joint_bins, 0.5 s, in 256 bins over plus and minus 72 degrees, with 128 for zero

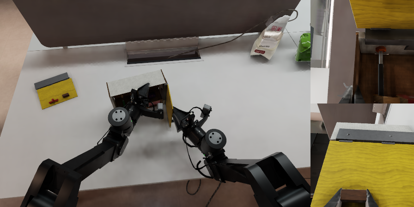R joints 18 125 53 73 -15 90, 499 -87 114, 83 55 0, -1 0 -100, 26. L joints -25 136 86 54 2 92, 582 5 159, 87 -48 5, 5 -3 -100, 3. Camera 164 0 748, 51 -3 -86, -6 -100 0

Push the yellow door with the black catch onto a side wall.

128 128 128 128 128 128 40 128 127 129 126 128 128 48
